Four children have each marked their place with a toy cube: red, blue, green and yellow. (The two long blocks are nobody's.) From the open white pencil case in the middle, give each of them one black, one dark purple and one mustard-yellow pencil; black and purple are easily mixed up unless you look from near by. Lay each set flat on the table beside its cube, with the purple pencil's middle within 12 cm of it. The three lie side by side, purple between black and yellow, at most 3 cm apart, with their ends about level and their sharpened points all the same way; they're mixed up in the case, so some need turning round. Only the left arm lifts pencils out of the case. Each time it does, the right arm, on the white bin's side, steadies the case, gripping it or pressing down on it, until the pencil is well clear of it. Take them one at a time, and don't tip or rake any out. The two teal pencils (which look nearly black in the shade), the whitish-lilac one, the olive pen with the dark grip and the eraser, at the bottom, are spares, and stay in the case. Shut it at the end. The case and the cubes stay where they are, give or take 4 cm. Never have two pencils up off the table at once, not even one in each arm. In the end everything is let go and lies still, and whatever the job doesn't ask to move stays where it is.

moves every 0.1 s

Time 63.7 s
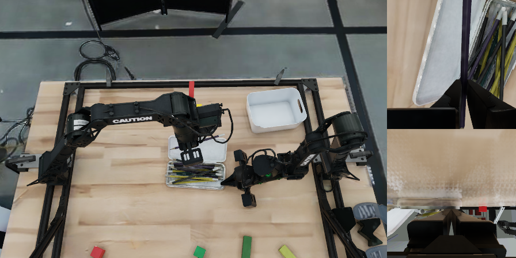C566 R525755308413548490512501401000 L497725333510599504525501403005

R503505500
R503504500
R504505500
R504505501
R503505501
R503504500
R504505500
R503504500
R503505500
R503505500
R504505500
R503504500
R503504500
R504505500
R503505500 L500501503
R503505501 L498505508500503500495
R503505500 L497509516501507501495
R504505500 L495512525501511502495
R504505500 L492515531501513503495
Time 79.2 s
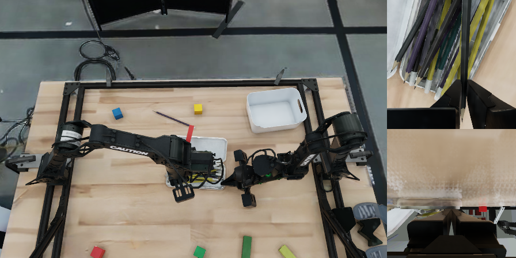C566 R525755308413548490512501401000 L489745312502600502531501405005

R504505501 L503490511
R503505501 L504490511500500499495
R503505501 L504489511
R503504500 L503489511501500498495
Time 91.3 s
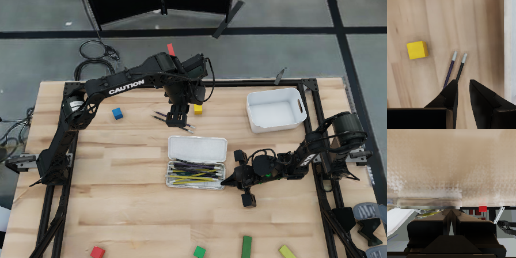C566 R525755308413548490512501401000 L494724362522598500489502401011

R504505500 L512478486497494496500
R503504500 L505492494499497499500
R503504500
R503505500
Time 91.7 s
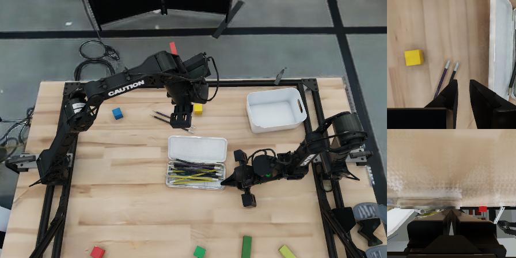C566 R525755308413548490512501401000 L498719359525597499494500400011

R503505500
R504505500
R503504500
R504505500
R503505501
R504505500
R504505500
R504505500
R503504501
R504505500
R503505501
R503505500
R503505501
R504505500
R504505500
R504505500
R503505500
R503504500
R504505500
R504505500 L504506490499500501500
R504505500 L514523465498500506500
R503505500 L522543432498501512500
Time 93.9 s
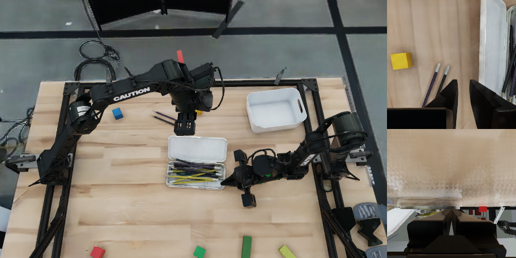C566 R525755308413548490512501401000 L501725350520598497494498400011

R503505500 L521557409499501515500
R504505501 L512560404502501515500
R503505500 L503552416504500513500
R504505500 L498533445504500508500
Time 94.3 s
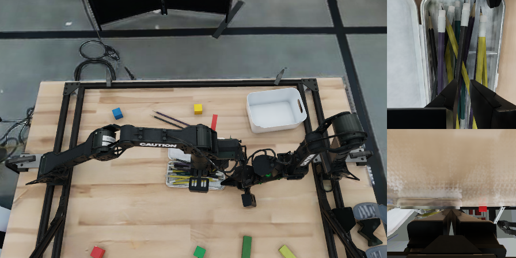C566 R525755308413548490512501401000 L507745318502600499493499400011

R503504500 L498513478502500503500
R504505500 L500502497
R503504501
R503505500
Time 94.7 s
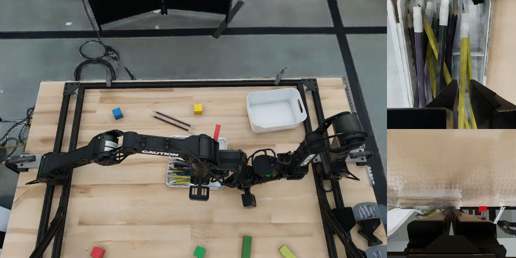C566 R525755308413548490512501401000 L506748313499600501493501400011

R503504500
R504505500
R504505501
R504505500
R504505500
R504505500
R503504500
R503504501
R504505501
R503505500
R503505500 L500506500
R503505500 L501512501
R504505501 L500510500
R504505501 L499506500
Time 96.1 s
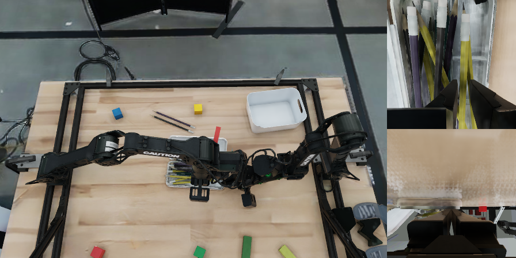C566 R525755308413548490512501401000 L506751312499600501493501400011

R504505500 L499503500
R504505500 L500503500
R503505500 L500501499500500500489
R503505500 L500500500500500501489
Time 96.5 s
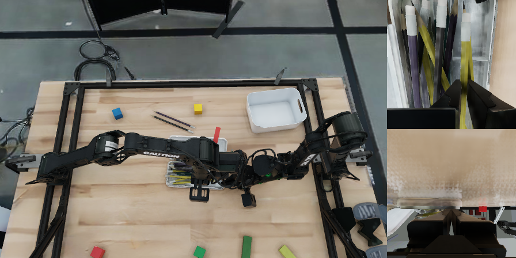C566 R525755308413548490512501401000 L506752312499600501493501400006

R504505501 L500501500500500501495
R504505501 L500500500500500500495
R503504501 L500501500500500500495
R503504500 L500494500
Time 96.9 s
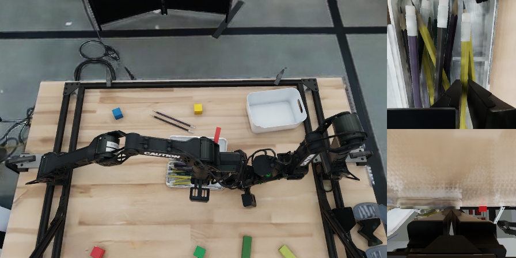C566 R525755308413548490512501401000 L507752313499600501493501400006

R504505499 L500488500
R503504500 L499486500
R503504501 L499488505
R503505500 L498489508500500498495
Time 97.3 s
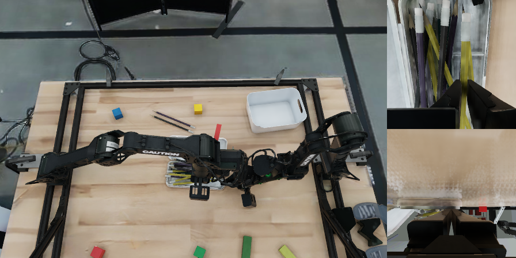C566 R525755308413548490512501401000 L506747313499600501493501400006

R503505500 L498489509
R503504500 L498489509499500498495
R504505501 L498489510
R504504500 L498489510500500498495
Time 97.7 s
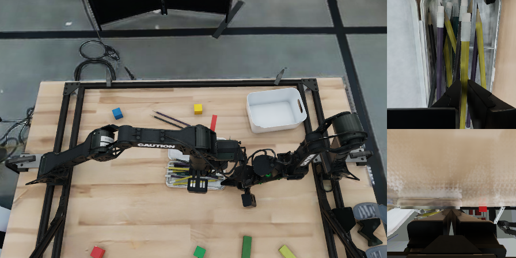C566 R525755308413548490512501401000 L505742318502600501493501400006

R503505500 L498490508
R503505500 L498490508500500498495
R503504500 L497489510
R503504500 L498488510499500498495
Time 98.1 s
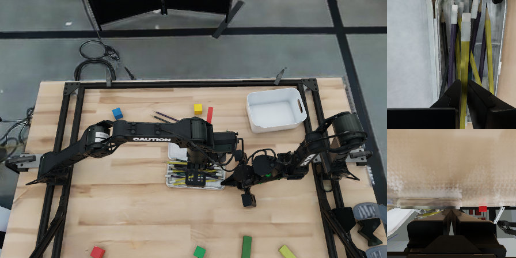C566 R525755308413548490512501401000 L505739321504600501493501400006

R503505501 L498489509
R503505500 L498489509500500498495
R504505500 L498489510
R504504500 L498490509500500498495
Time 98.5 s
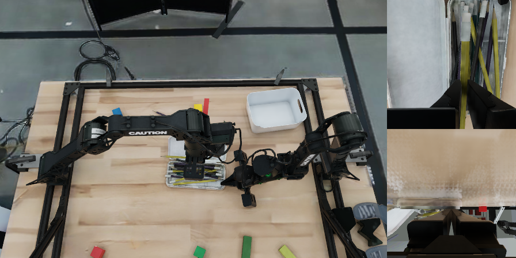C566 R525755308413548490512501401000 L504734324506600501493501400006

R504505500 L497490509
R503505501 L497490509499500499495
R503505501 L498489510499500498495
R504504500 L498489509
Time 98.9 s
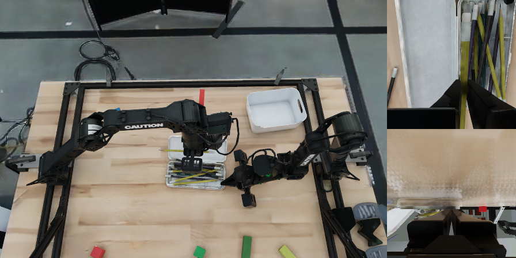C566 R525755308413548490512501401000 L502729329509600500493501400006

R504505500 L498489509500500498495
R504505500 L497489509
R503505500 L498490509500500498495
R503504500 L499494505
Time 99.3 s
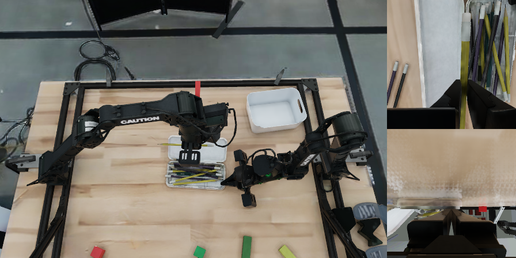C566 R525755308413548490512501401000 L501725333511599500494501400006

R503505501 L500497501
R503505500
R504505500
R504505500
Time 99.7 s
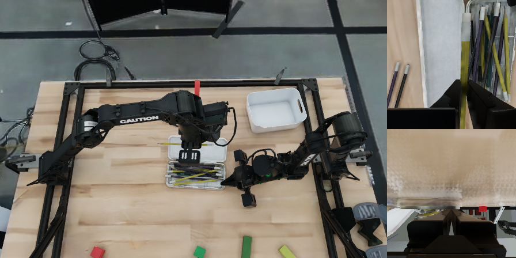C566 R525755308413548490512501401000 L501725332511599500493501400006

R503505500
R503504500
R503505500
R503505500
R503504501
R503504500
R503505501
R504505501
R504505500
R503505500 L499502504500501501495
R503505500 L499507514501503501495
R504505500 L499513526501506502495
R504505501 L498519537502508503495
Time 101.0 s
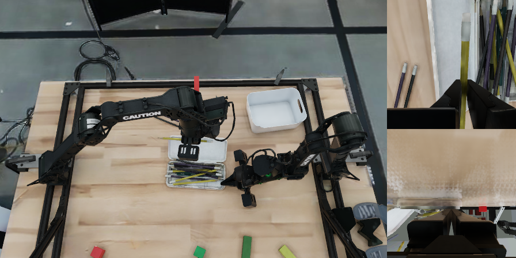C566 R525755308413548490512501401000 L501729339509600500488501401006

R504506500 L496524545502510503495
R503504501 L492527550502512504495
R503505500 L488528553502513504495
R503505501 L486528551502512504495
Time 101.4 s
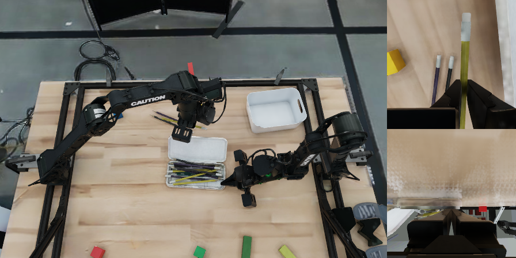C566 R525755308413548490512501401000 L496739359504600500472502404006

R503504500 L485525547501511504495
R504505500 L485523539500510504495
R504505500 L488516530500508502495
R504505500 L492510519500505501495
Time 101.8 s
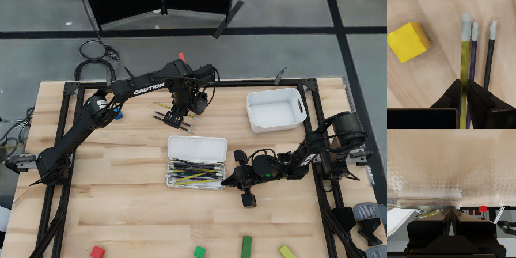C566 R525755308413548490512501401000 L490747373500600500460500408006

R503505500 L497505507
R503505500
R504505501
R504505500
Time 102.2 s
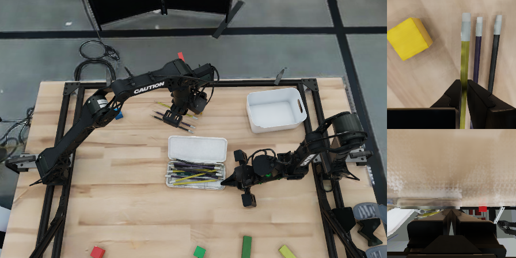C566 R525755308413548490512501401000 L490748374499600500459499409006

R503504500
R503505501
R503505500
R503504501
R504505500
R503505500
R504505499
R503504500
R504505501
R503504501
R503505501
R503504500
R504505500
R503505501
R503504500
R503505499
R503505500
R503504501
R504505501
R504505500
R503504500
R503505501
R503505500
R503505500
R504505500
R503505500 L500506500
R503504501 L499511500
R503505501 L499513500
R504505500 L500511500
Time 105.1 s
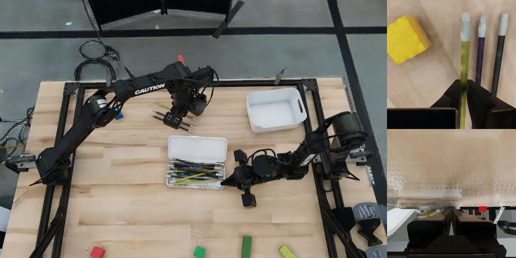C566 R525755308413548490512501401000 L490751374499600500459499409006

R504505500 L500509501500500501495
R504505500 L500509500
R503504500 L500508500
R503504501 L500507499
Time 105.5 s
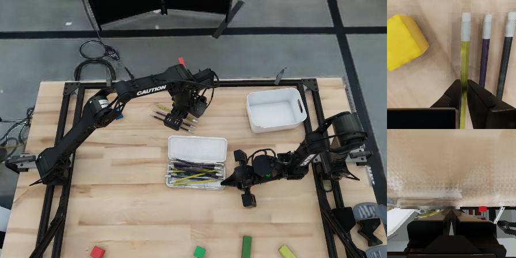C566 R525755308413548490512501401000 L490755374498600500459499409006

R503505501 L500507500
R503504500 L499506500
R504505500 L499505499
R503504500 L500503500
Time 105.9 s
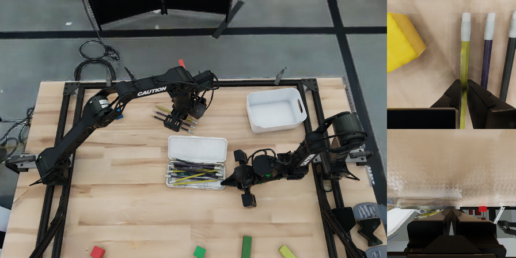C566 R525755308413548490512501401000 L490757374498600500459499409006

R503505500 L500503500
R503505501 L500503499
R503504500 L500502499500500501514
R504505500 L499501500500500501506
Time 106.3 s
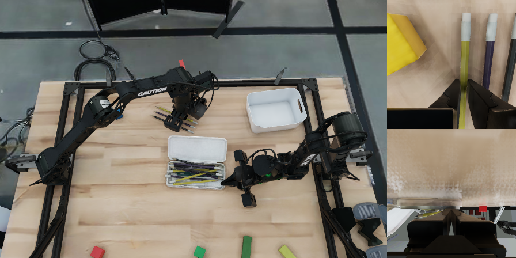C566 R525755308413548490512501401000 L490758374498600500459499409010

R503504500
R503504500
R504505500
R504505500
R504505500
R503505501 L500494501
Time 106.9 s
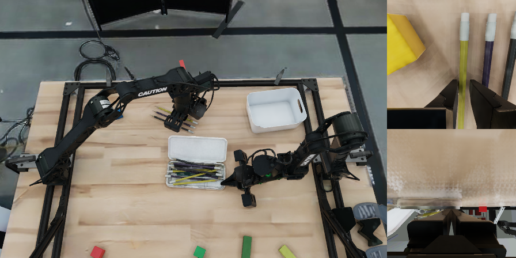C566 R525755308413548490512501401000 L490758374498600500459499409011

R503504500 L500488500
R504505501 L501486500
R503505500 L501492500
R503505500 L502497500
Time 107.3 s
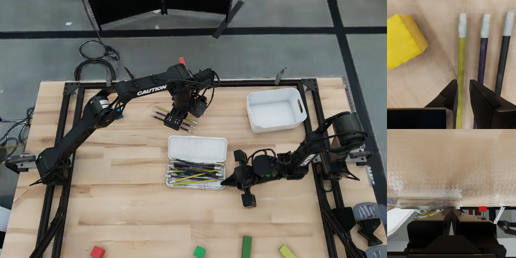C566 R525755308413548490512501401000 L490754374497600499459498409011

R503504500
R504504500
R504505500
R503505500
R503504500
R503505500
R504505500
R504504501
R504505500
R503505501
R503505501
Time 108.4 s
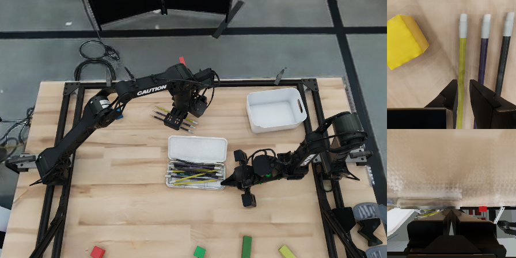C566 R525755308413548490512501401000 L490754374498600499459499409011

R504505501
R504505499
R503504500
R503504501 L502493498500497498500
R503504500 L509472489500491493500
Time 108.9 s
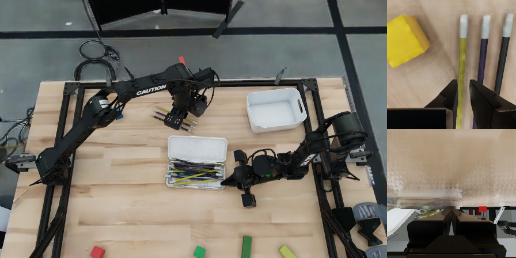C566 R525755308413548490512501401000 L490753374498600500460499408011

R503505500 L514448480499484488500
R503505500 L516431472497480484500
R503504501 L512428468495480484500
R503504500 L507437471494483486500
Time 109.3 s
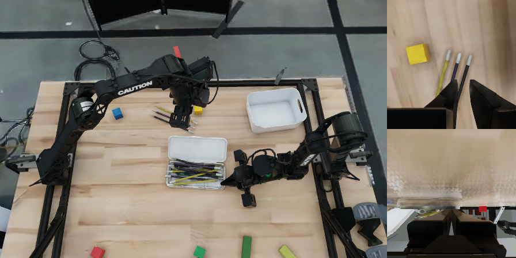C566 R525755308413548490512501401000 L496729364518598500484503401011

R503504500 L503459480495489491500
R504505500 L500484491498495497500
R504505500 L500498498
R503504501
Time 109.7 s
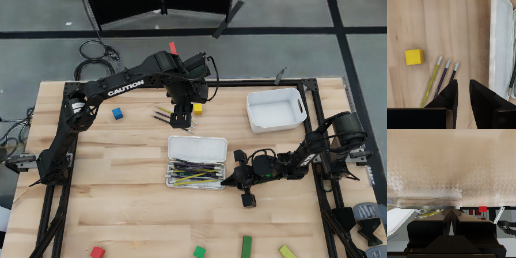C566 R525755308413548490512501401000 L497719359526597499495500400011

R503504500
R503504501
R504505500
R503505500
R504505500
R503504501
R504505500
R503505500
R503505501
R503504500
R503504500
R504505500
R504505501 L505508490499501502500
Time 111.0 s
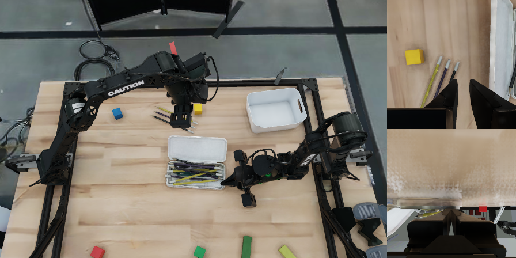C566 R525755308413548490512501401000 L498719359525597499494500400011

R503504501 L515531465499503506500
R503504501 L523556435500505510500
R503505500 L522570417501505513500
R504505500 L512566421503505512500
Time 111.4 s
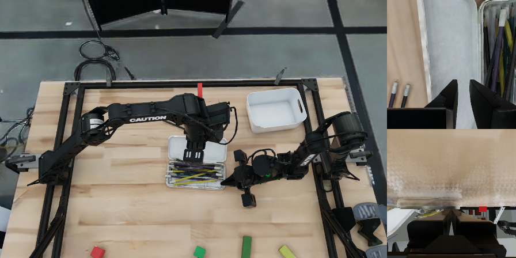C566 R525755308413548490512501401000 L506741333511599498488499401011

R504505500 L504545445503503508500
R503504500 L500519478501501503500
R503505501 L501503497
R503504501 L501499502
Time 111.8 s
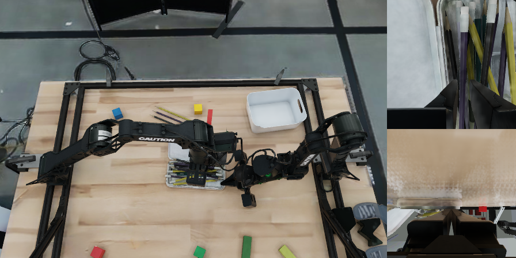C566 R525755308413548490512501401000 L507749324506600499486500401011

R504504500
R503504500
R503505500
R503505500
R504505500
R504505500
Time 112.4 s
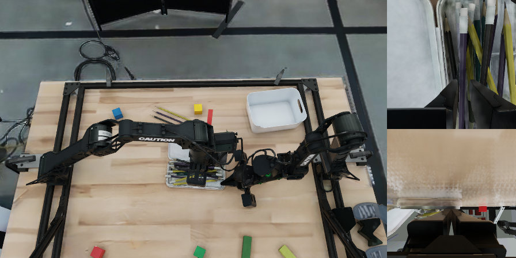C566 R525755308413548490512501401000 L507749323506600499486500401011

R503504501
R503505501
R503505500
R504505499
R504505500
R503505500
R503504500
R503504500
R504505500
R503504501
R503504500 L499506500
R503504500 L499511500
R504505500 L499510500
R504505501 L500505500
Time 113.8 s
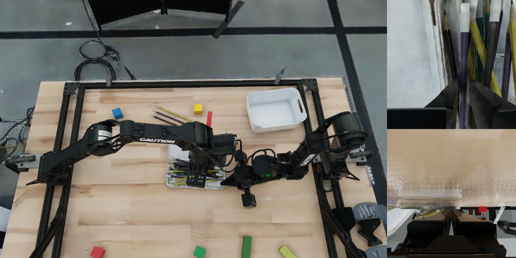C566 R525755308413548490512501401000 L507752323506600499486500401011

R503504501 L500502500
R503505500 L500502500
R503505500 L499502500500500500489
R504504500 L499501500500500500489
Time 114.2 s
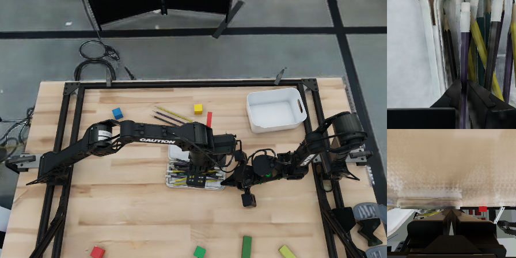C566 R525755308413548490512501401000 L507753323507600499486500401006

R504505500 L500500500500500500495
R503505500 L499501500500500501495
R503505500 L500500500500500501495
R503504500 L500494500
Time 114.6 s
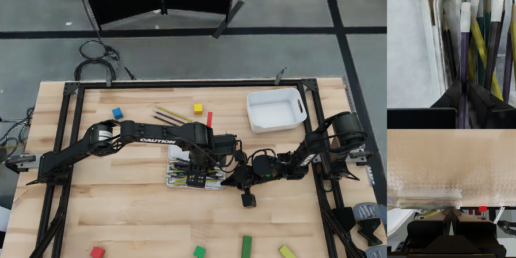C566 R525755308413548490512501401000 L507752323506600499486500401005

R503504501 L500487500
R504505500 L500485500
R503504501 L498488495
R503504500 L496490491500500499495
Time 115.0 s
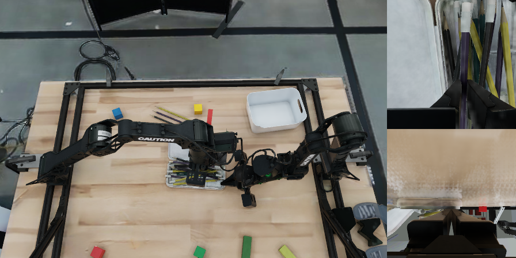C566 R525755308413548490512501401000 L507748323506600499486500401005

R504505500 L495491489
R504505500 L495490489
R503504500 L495491490
R503505500 L495491489500500499495
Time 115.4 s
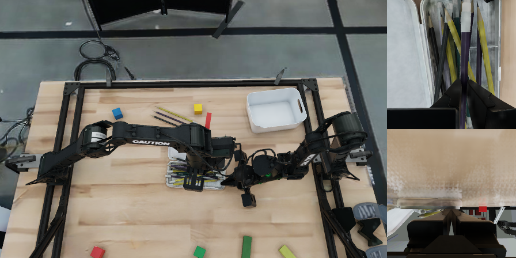C566 R525755308413548490512501401000 L505744318507600499486500401005

R504505500 L496491489
R504504500 L496492489
R504505500 L495491489
R503505500 L494491490
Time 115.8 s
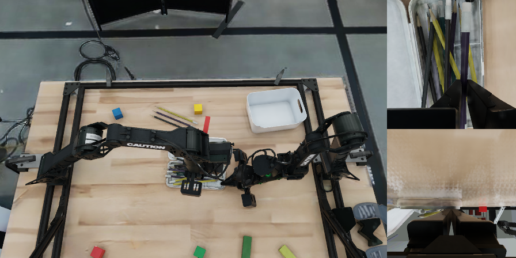C566 R525755308413548490512501401000 L504740313508600499485500401005

R503504500 L494491490500499499495
R503504501 L495491490
R503505501 L496492489
R503505500 L496490489
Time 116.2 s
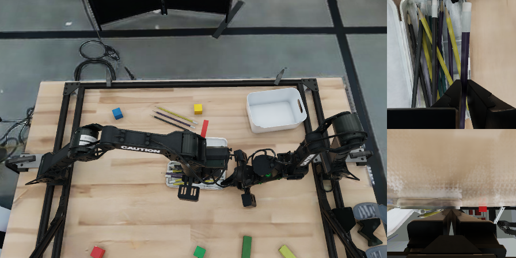C566 R525755308413548490512501401000 L502737309509600499486501401005

R504505500 L495491489500500499495
R504505500 L495490490
R504505500 L496491490
R503505500 L495491489
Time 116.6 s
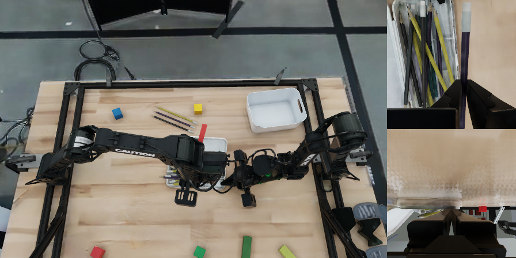C566 R525755308413548490512501401000 L501733305510599499486501401005

R504505500 L497494494
R503504501 L499498498
R503504500
R504505500
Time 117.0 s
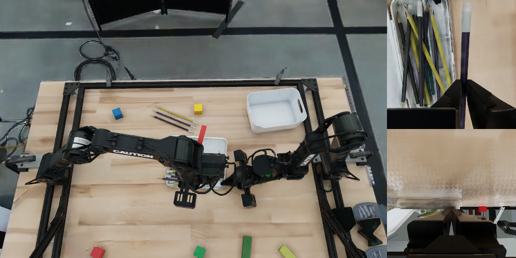C566 R525755308413548490512501401000 L500732304510599499486501401005

R503504500
R503505500
R503504500
R504504501
R504505500
R503505500
R503505500
R504505500
R504504501
R503505500 L498501497
R503505501 L494502491
R503504500 L487504482499500501495
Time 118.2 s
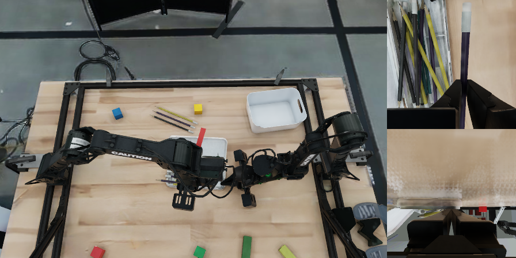C566 R525755308413548490512501401000 L498732301510599499486501401005

R504504500 L480507475
R504504500 L473509469499500502495
R503505500 L466511466499500503495
R503505500 L459513464500501503495
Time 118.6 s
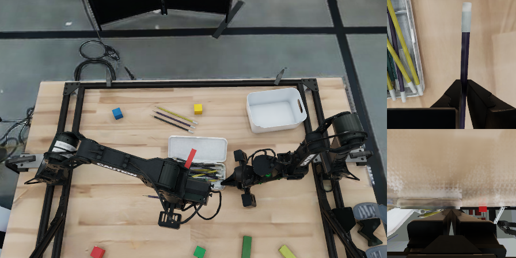C566 R525755308413548490512501401000 L487736288507600499485500401005

R504505500 L453515466500501503495
R504504500 L448517470500500503495
R504506500 L445518474500500503495
R503505500 L444519479501500503495
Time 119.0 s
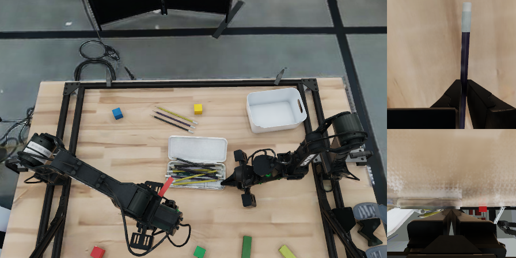C566 R525755308413548490512501401000 L467743276503600499485500401005

R503504500 L444519484501500503495
R504505500 L446518490501500502495
R504505500 L450517495501500502495
R503504501 L457515499
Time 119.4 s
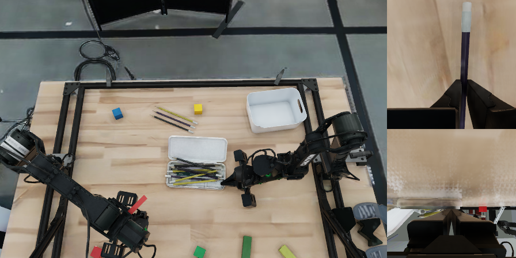C566 R525755308413548490512501401000 L448749271501600500484501401005

R503504500 L465513501501500501495
R503504500 L474510503
R504505500 L485506502
R504505500 L494502501
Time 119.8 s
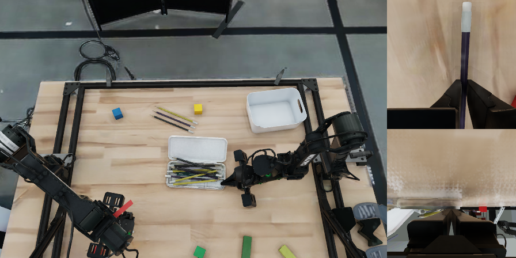C566 R525755308413548490512501401000 L437753272500600501484501401005

R503505500
R503505500
R504505501
R504505500
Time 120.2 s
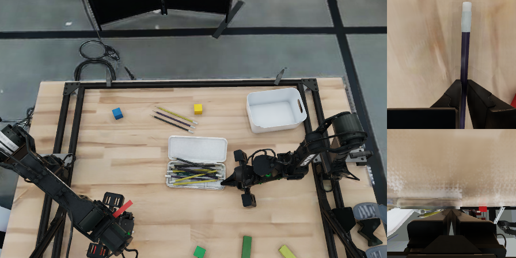C566 R525755308413548490512501401000 L437753272500600501484501401005

R503504500
R503505500
R503505501
R504505500
R504505500
R504505500
R503504500
R503505500
R503505501
R504505501 L499504500
R504505500 L500507500
R504505500 L500508500
R504504500 L500507500
